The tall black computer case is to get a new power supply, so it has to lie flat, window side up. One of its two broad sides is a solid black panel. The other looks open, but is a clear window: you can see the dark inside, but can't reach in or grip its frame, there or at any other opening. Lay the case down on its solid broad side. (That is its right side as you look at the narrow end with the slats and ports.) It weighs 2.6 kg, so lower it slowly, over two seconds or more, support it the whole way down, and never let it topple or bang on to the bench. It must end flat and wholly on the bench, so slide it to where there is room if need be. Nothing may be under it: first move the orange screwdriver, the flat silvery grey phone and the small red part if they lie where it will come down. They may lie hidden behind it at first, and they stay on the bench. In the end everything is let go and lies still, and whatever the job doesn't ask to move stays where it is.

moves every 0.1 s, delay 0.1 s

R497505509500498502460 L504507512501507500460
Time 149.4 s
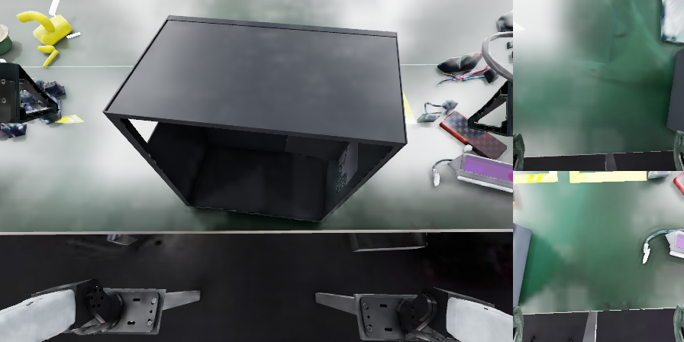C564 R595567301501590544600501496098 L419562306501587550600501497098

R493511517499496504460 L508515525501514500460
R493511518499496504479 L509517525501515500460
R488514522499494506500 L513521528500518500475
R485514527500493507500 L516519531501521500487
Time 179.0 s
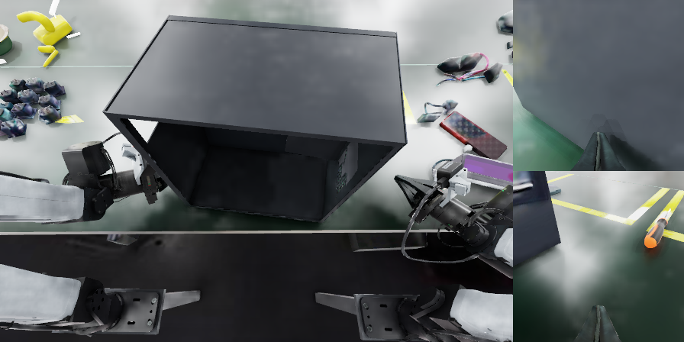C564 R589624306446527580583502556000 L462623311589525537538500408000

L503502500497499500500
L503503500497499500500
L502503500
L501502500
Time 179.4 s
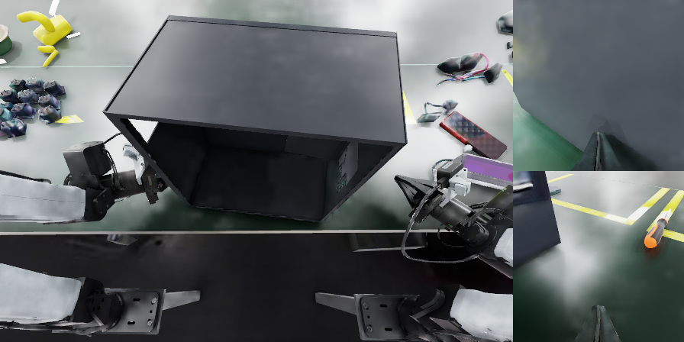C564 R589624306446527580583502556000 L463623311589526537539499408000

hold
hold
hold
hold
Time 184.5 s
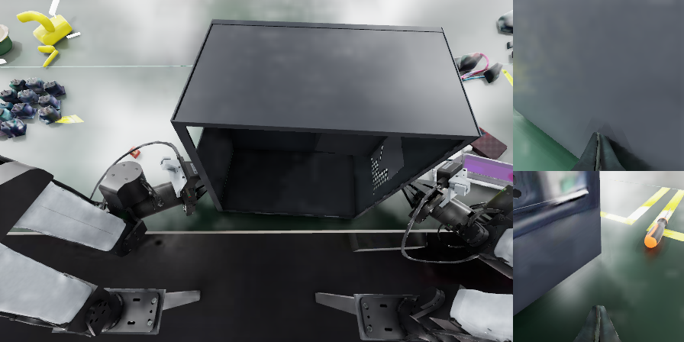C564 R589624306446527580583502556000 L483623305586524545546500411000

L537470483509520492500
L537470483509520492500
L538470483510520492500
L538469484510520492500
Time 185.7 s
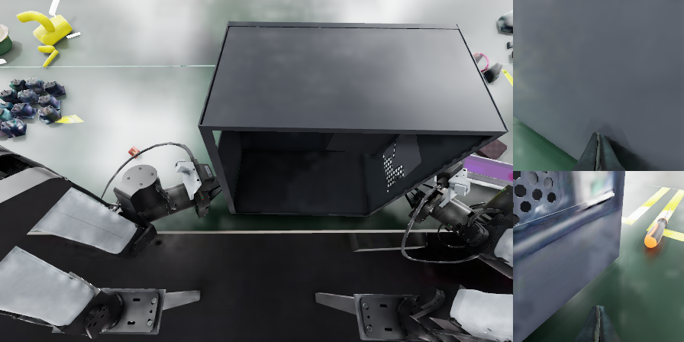C564 R589624306446527580583502556000 L490622304587523543545500410000

L539465487511518491500
L538464488511518491500
L537464488510518491500
L533467491509516492500
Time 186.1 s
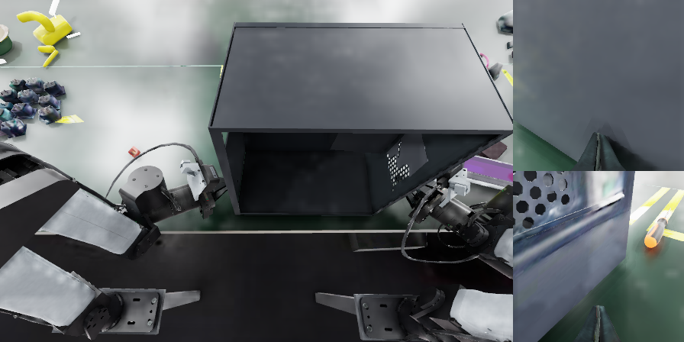C564 R589624306446527580583502556000 L493622303587523543544501410000

L529470494508514493500
L526473496508512494500
L525475498507511495500
L523477499507510495500
L521479500506509496500
L520481501505508496500
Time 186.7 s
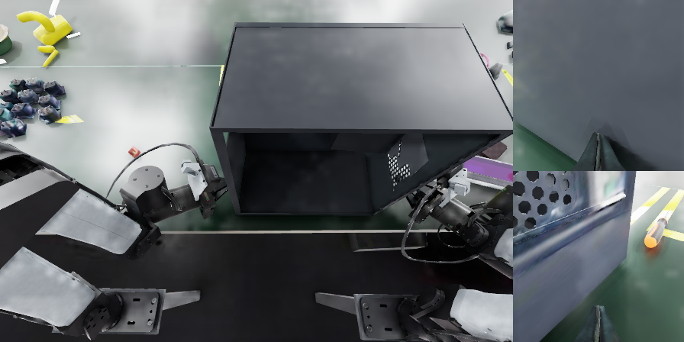C564 R589624306446527580583502556000 L493622303587523543544500410000

L518483503505507497500
L517484504505506497500
L517484503505506497500
L517484503505506497500
L517484503505506497500
L517484503505506497500
L517484503505506497500
L517484503505506497500
L517484503505506497500
L517484503505506497500
L517484503505506497500
L517484503505506497500
L517484503505506497500
L517484503505506497500
L517484503505506497500
L500500500500500500500
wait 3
L486498503498498502500
L472496506496496504500
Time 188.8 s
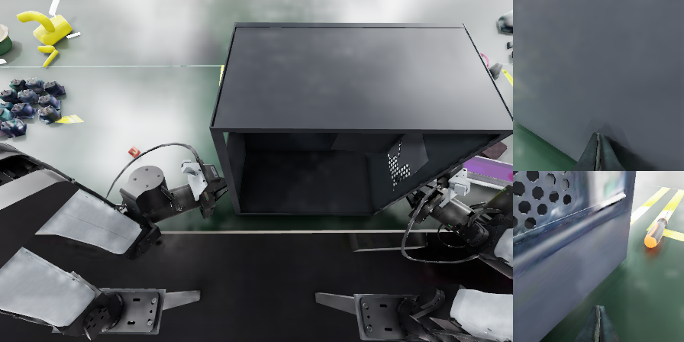C564 R589624306446527580583502556000 L493623303587524543544499410000

L470489507498496503500
L473481520500494505520
L476485528496493510520
L479479542497490511540
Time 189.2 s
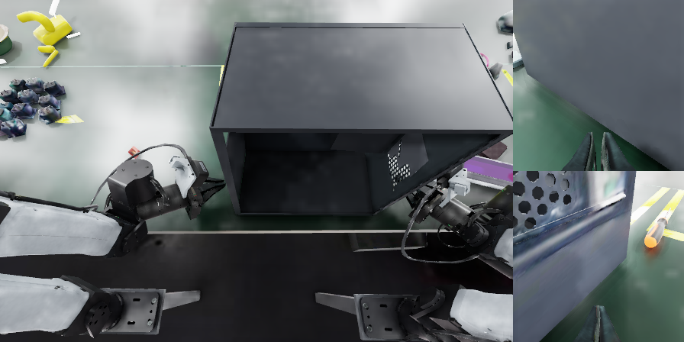C564 R589624306446527580583502556000 L483626304581539543551488415013

L482469554502489511540
L486474543504491509525
L486478544503490510540
L485482547499488512537
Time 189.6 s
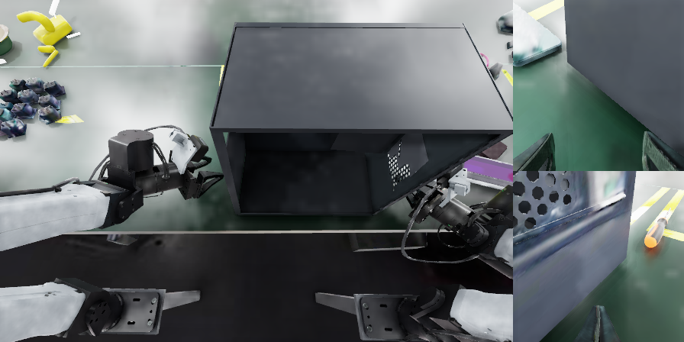C564 R589624306446527580583502556000 L479624314572553544559486421068

L487481542502490510519
L488486546501489510500
L488493546496489512500
L490492547496489511500
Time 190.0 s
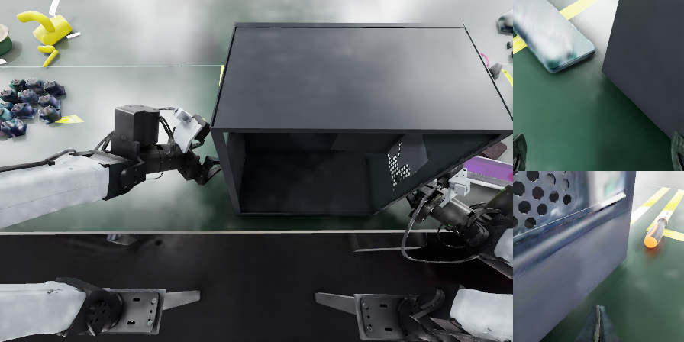C564 R589624306446527580583502556000 L478622324562564546567488427095

L493489550498488511500
L496490551497488511500
L497492549496488510500
L502493548495488511500
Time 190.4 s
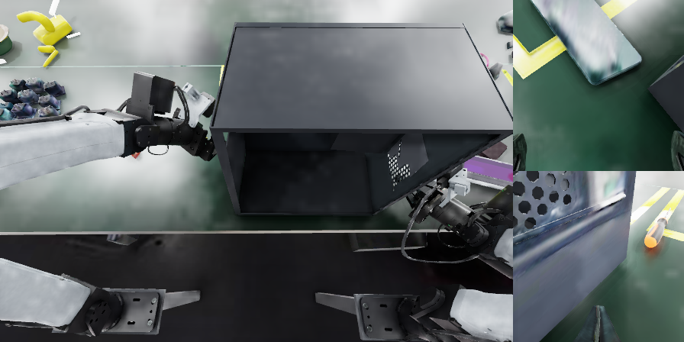C564 R589624306446527580583502556000 L477622338548575546576491435095

L505493549494487511500
L505493545496488510500
L510496543498489508500
L515499541499491507500
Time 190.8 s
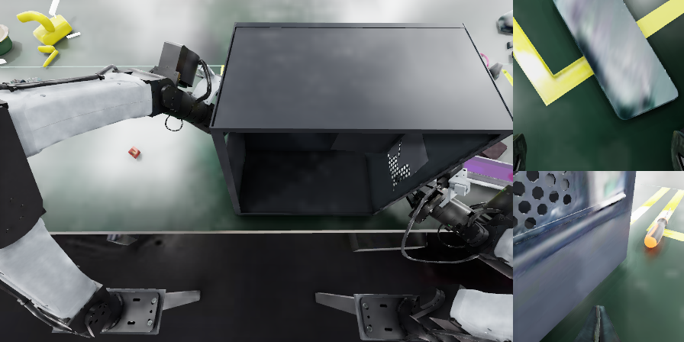C564 R589624306446527580583502556000 L479622349536583542582493443095

L519502540499492506500
L513501529500494504500
L511500524501494503500
L510498521501495503500
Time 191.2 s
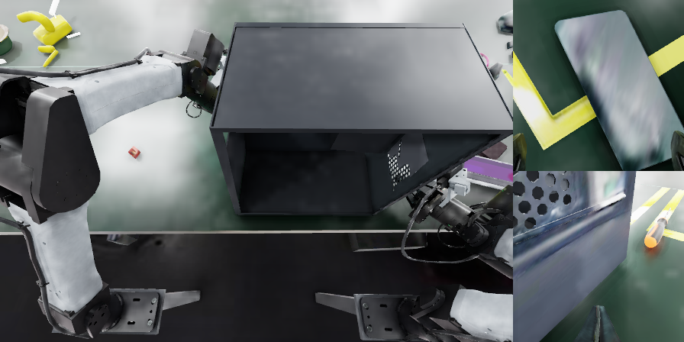C564 R589624306446527580583502556000 L487625359528587539585496448095

L513498520501496502500
L511500516501497502500
L508500514501497502500
L506499513501497502500
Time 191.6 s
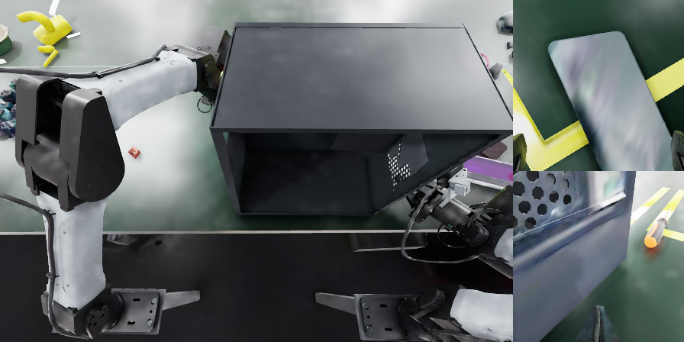C564 R589624306446527580583502556000 L491627363526588539586497450095

L505498513502497501500
L504498512502497501500
L504498511501497502500
L504498511501498502500
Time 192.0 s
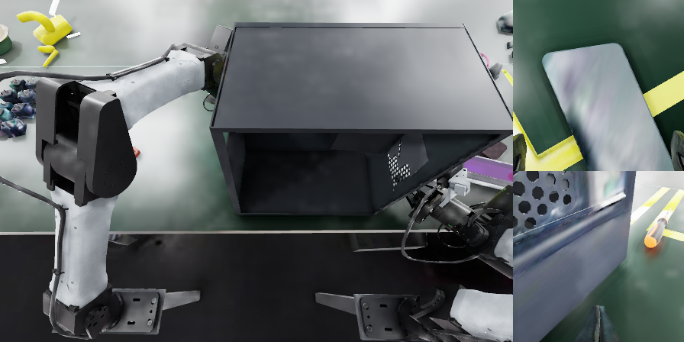C564 R589624306446527580583502556000 L494627365525589539587498451095

L503498510
L500498508
L498497507
L498496506
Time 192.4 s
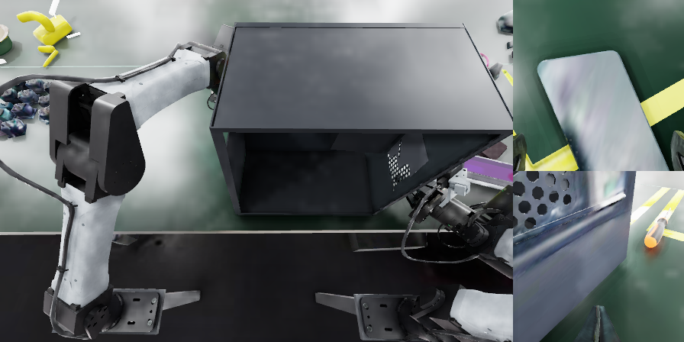C564 R589624306446527580583502556000 L495628366524589539587498451095

L498496506
L498497505
L498499503
L498500502
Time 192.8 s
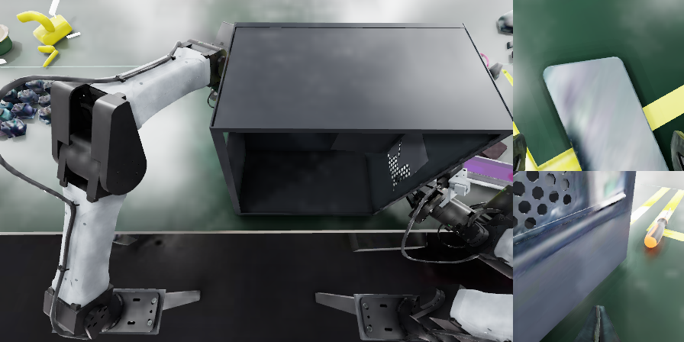C564 R589624306446527580583502556000 L495627368523589540588499452095

hold
hold
hold
hold
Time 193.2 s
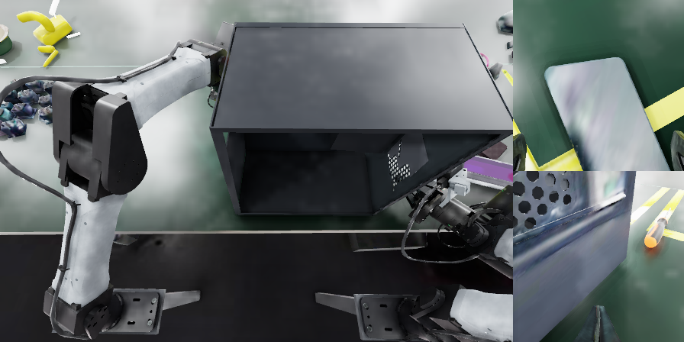C564 R589624306446527580583502556000 L495627368523589540588500452095

L503512499499496500500
L508525497498492501500
L509533496498492501500
L509537494498495501500
L504526493498498500500
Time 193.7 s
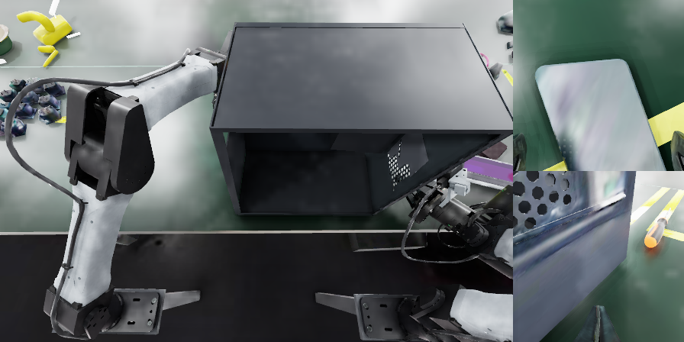C564 R589624306446527580583502556000 L497633368520589542590500457095

L499518493498498501495
L498511495498499501495
L499509495499500501490
L499508495499500501490
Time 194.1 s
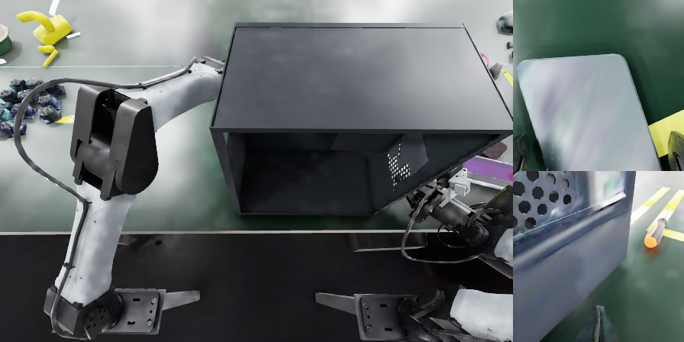C564 R589624306446527580583502556000 L498636368519589541591499459090

L499509495499500501490
L499506496499500501490
L499504497499500501490
L499503497499500501490
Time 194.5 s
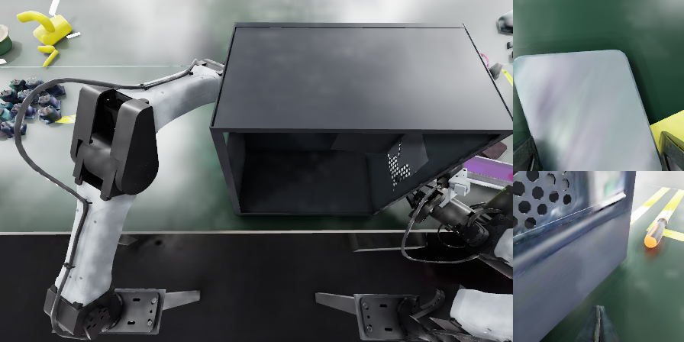C564 R589624306446527580583502556000 L498637368519589541591499459079

L499503497499500501495
L499503497499500500495
L497497498499500500495
L496491499499500501505
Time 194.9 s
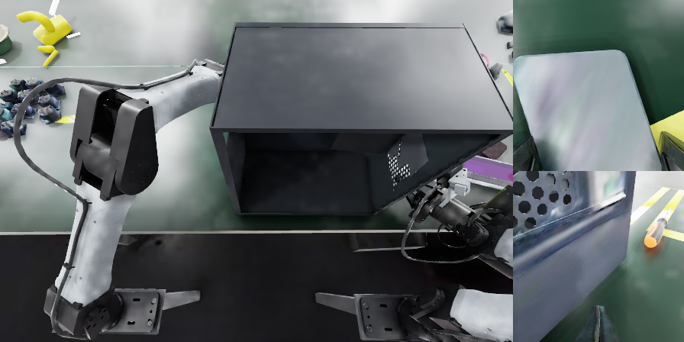C564 R589624306446527580583502556000 L498637368519589542591499459079

L489480501
L482469505
L486469506
L490470509503501498500
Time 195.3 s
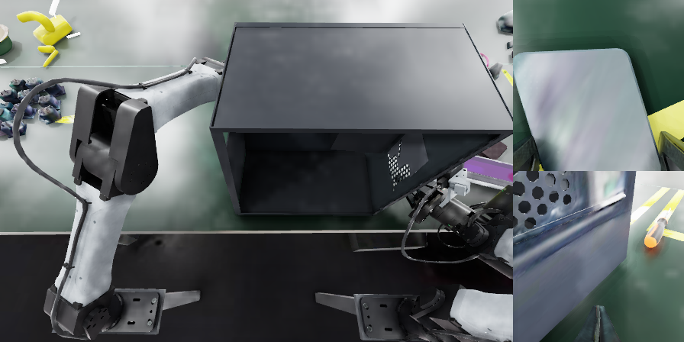C564 R589624306446527580583502556000 L497637366518590539591500459078

L493470511504501497500
L493469512505501497500
L494469512505501497500
L494470512505501497500
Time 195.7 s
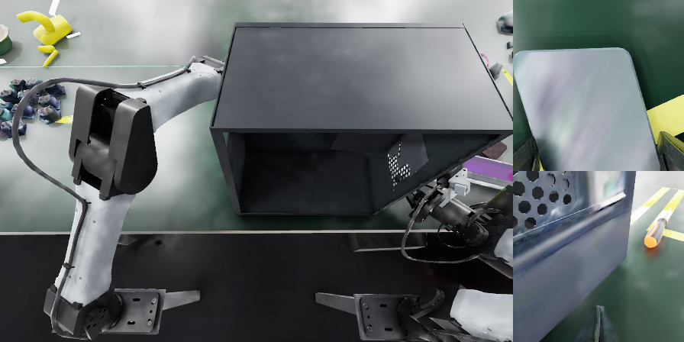C564 R589624306446527580583502556000 L495637365517591537591500459078

L495470512505500497500
L500471512506500497505
L506473509506501497500
L509479504505502498500
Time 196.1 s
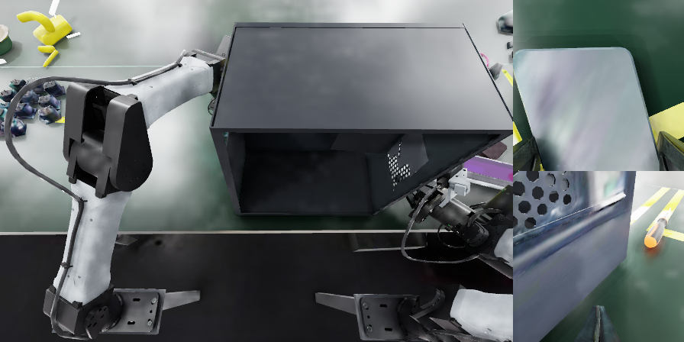C564 R589624306446527580583502556000 L492634367517591537592500460077

L507489501503501499500
L505499499
L503505499
L503505499
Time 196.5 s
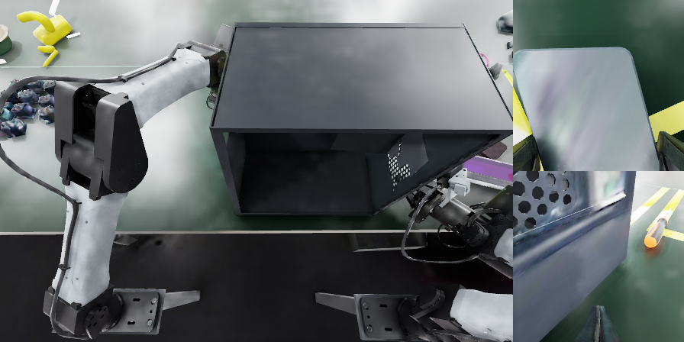C564 R589624306446527580583502556000 L492629369518589541591500459077

L503505499
L503505499
L502505499
L501505499
L500505499
L499505499
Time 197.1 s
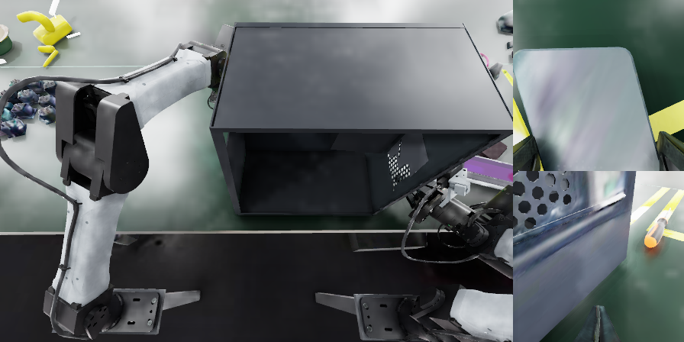C564 R589624306446527580583502556000 L493629369519589541591500459077

L499505499
R498500501 L484504500499497500500
R497500502 L469503501498495500500
R495501502 L466503498497495501500
R494502501498499502500 L456494502499493500500
R492503501498498502500 L452486504501492499500
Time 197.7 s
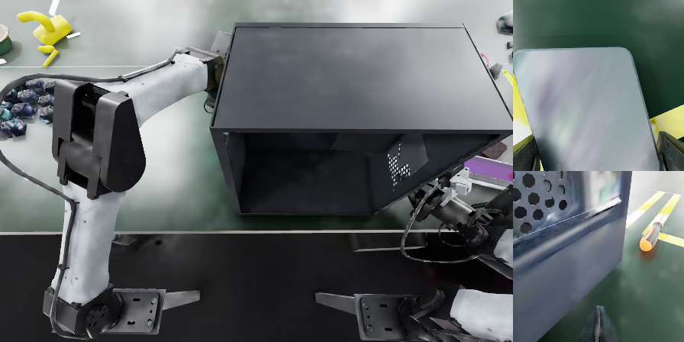C564 R589623306447526581584500555000 L488633368516591539592500462077

R491502501498497501500 L450483504501491499500
R493502501 L463485502501494499500
R493501502 L464490501501495499500
R493500503 L461494498500495500500
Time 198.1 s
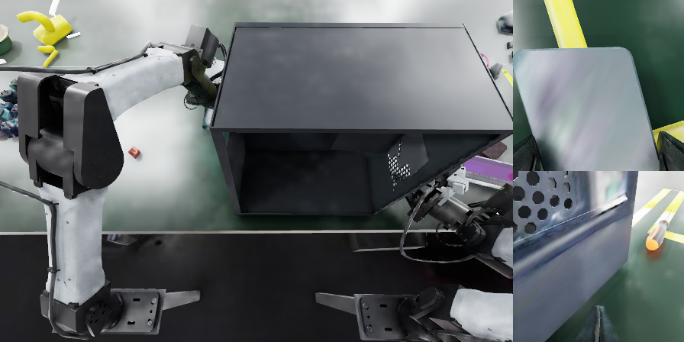C564 R588624306445527579583502556000 L475630371513590542595500470077

R492500504 L453495497499493500500
R494501503 L461493499500495500500
R493503502498498501500 L461492499500495500500
R492503502498498501500 L461493497500496499500
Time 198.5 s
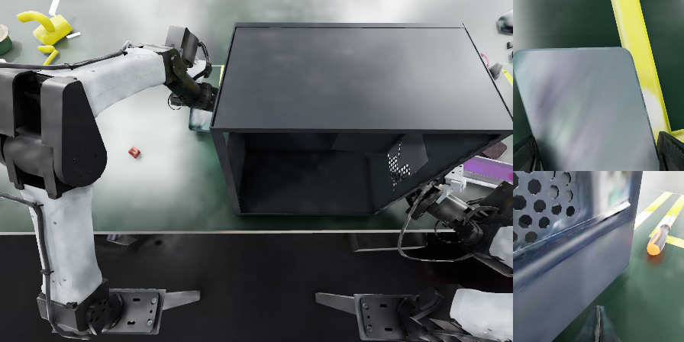C564 R587623307445527579582501557000 L463631371510590542597500478077

R491502503499497501500 L455495496500495499500
R493501502 L463496496500496499500
R493501502 L463497496500496500500
R492500503500498500500 L462497495501497500500
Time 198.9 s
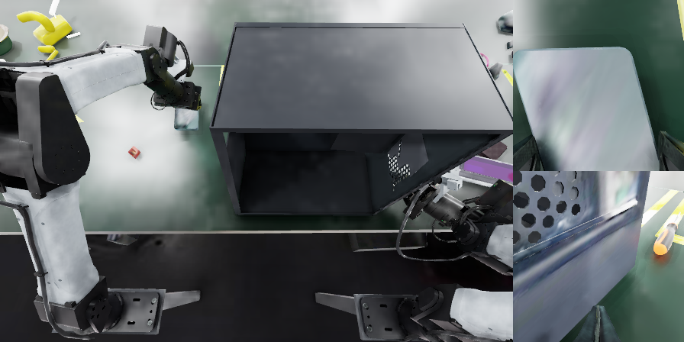C564 R585624308444527578581502558000 L451631372507590542599500484077

R491501504 L458498494501496500500
R492503502 L464496494500497500500
R492503502498498501500 L467500495500497500500
R492503501497498501500 L474503495
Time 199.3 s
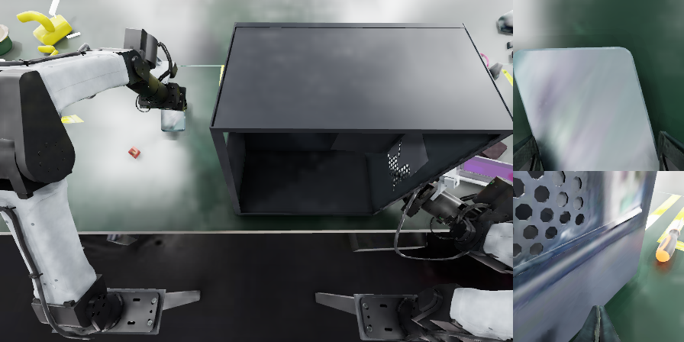C564 R584623309443526578581500559000 L440632372504590543599500490077

R492502502498498500500 L475505494500499499500
R493502502 L476505493499498499500
R495501503 L481502493
R495500503499498500500 L488504494
